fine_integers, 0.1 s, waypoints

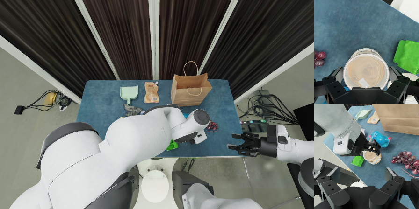R 288 -356 255, 22 75 -63, 61 -61 -51, 85. L 356 -182 61, -1 0 -100, -50 87 0, 85. Camera 200 -18 870, 39 3 -92, 4 -100 -1
28802,-35646,25470,-22304,-6485,-5995,8494,35558,-18218,6142,8124,-30282,-34,8498

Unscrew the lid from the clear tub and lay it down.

28745,-35647,25417,-22322,-6465,-5991,8495,35989,-17982,6119,8200,-30284,-63,8499
